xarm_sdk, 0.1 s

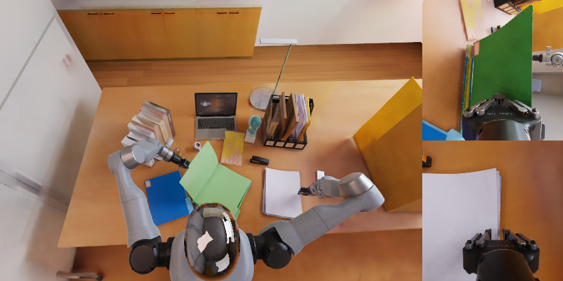R 329 -575 36, 19 5 -98, -21 -97 -9, 25. L 456 47 169, -30 -82 -50, -26 -43 86, 0. Camera -83 11 1361, 53 -4 -85, -6 -100 1
right.set_servo_cartesian([328.6, -574.7, 35.9, -174.7, -9.9, -12.9])
right.set_gripper_position(211)
left.set_servo_cartesian([456.4, 47.5, 169.3, 119.8, -4.8, -22.8])
left.set_gripper_position(0)

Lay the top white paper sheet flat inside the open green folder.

right.set_servo_cartesian([328.4, -573.8, 30.5, -174.6, -9.9, -12.9])
right.set_gripper_position(202)
left.set_servo_cartesian([456.5, 47.5, 169.4, 119.8, -4.8, -22.8])
